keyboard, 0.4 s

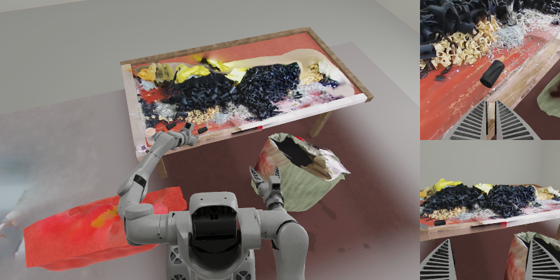R 273 1085 555, -3 36 93, 100 0 4, 119. L -77 1274 866, 29 77 57, 90 -1 -44, 13. Camera 1320, 1 83 55, 100 -1 0

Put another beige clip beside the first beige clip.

R> x1 L> f1 z16
